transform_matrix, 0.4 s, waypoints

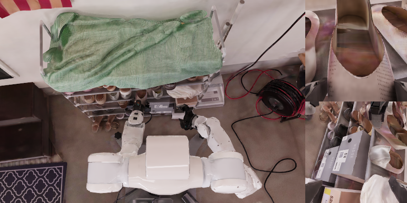R 361 -120 -34, 48 52 -70, 70 26 67, 86. L 474 114 -125, 81 -11 -58, -14 -99 -1, 70. Camera -39 48 1362, 32 0 -95, 0 -100 1
right matrix: -0.528 0.699 0.482 0.361 0.814 0.255 0.522 -0.120 0.241 0.668 -0.704 -0.034; gripper: 0.086
left matrix: 0.569 -0.136 0.811 0.474 -0.083 -0.991 -0.108 0.114 0.818 -0.006 -0.575 -0.125; gripper: 0.070

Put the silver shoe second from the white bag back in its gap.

right matrix: -0.527 0.699 0.483 0.361 0.815 0.255 0.521 -0.120 0.241 0.668 -0.704 -0.034; gripper: 0.087
left matrix: 0.590 -0.088 0.803 0.499 -0.050 -0.996 -0.072 0.108 0.806 0.002 -0.592 -0.131; gripper: 0.030
